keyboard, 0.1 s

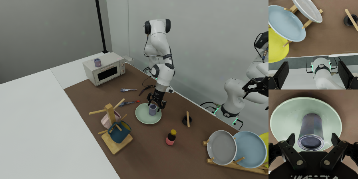R 146 722 595, -23 94 -23, 73 1 -69, 85. L 581 436 393, 0 100 0, -59 0 80, 87. Camera 787, 0 66 75, 100 0 0

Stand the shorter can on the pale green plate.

R> d1 r2 w1
